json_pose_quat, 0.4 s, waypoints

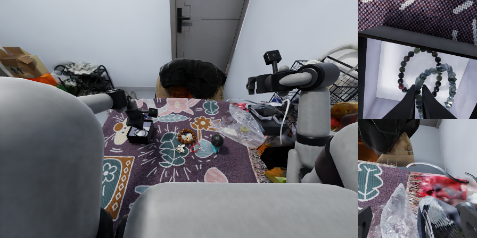R 551 -282 265, 82 -7 -57, 2 -99 16, 89. L 482 258 53, 0 -11 -99, -99 -12 1, 6. Base. Camera 65 58 551, 70 1 -72, 1 -100 0
{"right": {"position": [0.551, -0.282, 0.265], "rotation": [0.064, 0.885, 0.046, 0.459], "gripper": 0.089}, "left": {"position": [0.482, 0.258, 0.053], "rotation": [0.043, 0.748, -0.661, 0.038], "gripper": 0.006}, "base": [0.000, 0.000, 0.000]}

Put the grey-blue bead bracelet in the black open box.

{"right": {"rotation": [0.063, 0.885, 0.046, 0.459]}, "left": {"position": [0.482, 0.258, 0.043], "rotation": [0.041, 0.748, -0.662, 0.039], "gripper": 0.001}}
